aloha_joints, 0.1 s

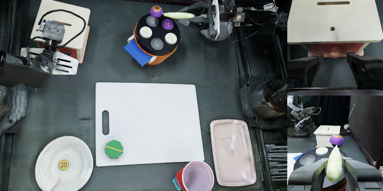R joints -57 1 46 -69 -57 40, 241 -107 174, 8 98 -21, 100 -8 0, 23. L joints -2 -19 64 -126 -55 63, 135 282 70, 64 -12 -76, -20 -98 -2, 45. Camera -249 213 854, 30 -24 -92, -7 -97 23
[-0.031, -0.334, 1.120, -2.195, -0.954, 1.102, 0.67, -0.999, 0.016, 0.802, -1.196, -0.989, 0.704, 0.35]

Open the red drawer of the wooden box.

[-0.031, -0.333, 1.120, -2.194, -0.954, 1.101, 0.67, -0.995, 0.014, 0.798, -1.188, -0.993, 0.711, 0.15]
